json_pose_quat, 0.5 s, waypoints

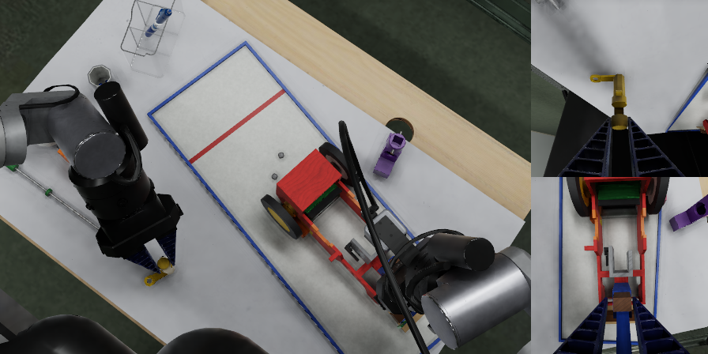R 365 -71 109, 7 35 -94, 98 -21 0, 34. L 174 208 72, -20 -46 -86, 92 -40 0, 22. Camera 146 -2 1197, 19 14 -97, 59 -81 0
{"right": {"position": [0.365, -0.071, 0.109], "rotation": [0.114, -0.764, -0.619, -0.139], "gripper": 0.034}, "left": {"position": [0.174, 0.208, 0.072], "rotation": [0.142, 0.806, 0.531, -0.220], "gripper": 0.022}}

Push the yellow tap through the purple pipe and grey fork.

{"right": {"position": [0.360, -0.082, 0.147], "rotation": [0.113, -0.762, -0.623, -0.136]}, "left": {"position": [0.175, 0.207, 0.109], "rotation": [0.145, 0.819, 0.521, -0.191], "gripper": 0.000}}
